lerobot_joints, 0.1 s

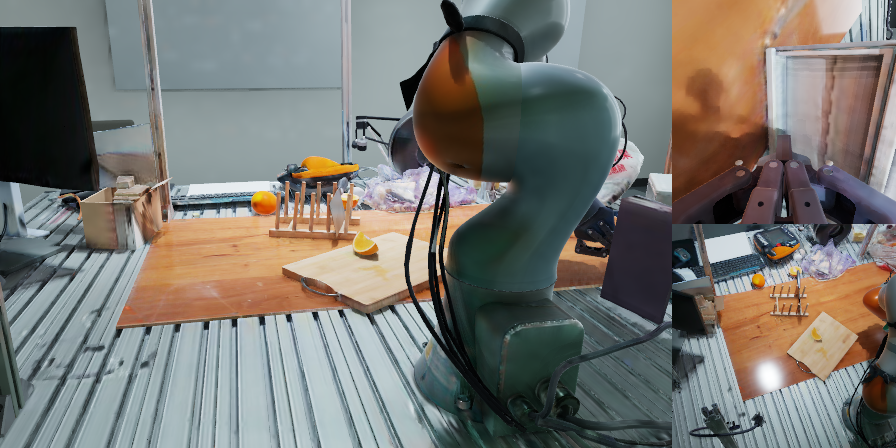R joints -22 45 -4 -107 -58 56 56, 274 -418 37, -43 -61 -67, -39 -55 74, 0. Camera -584 314 407, 94 -17 -29, -18 -98 0
{"j1.pos": -22.5, "j2.pos": 44.5, "j3.pos": -4.1, "j4.pos": -107.0, "j5.pos": -57.6, "j6.pos": 56.3, "j7.pos": 56.2, "grip.pos": 0}

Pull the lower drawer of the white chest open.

{"j1.pos": -22.7, "j2.pos": 44.8, "j3.pos": -4.3, "j4.pos": -107.0, "j5.pos": -57.9, "j6.pos": 56.1, "j7.pos": 56.2, "grip.pos": 0}
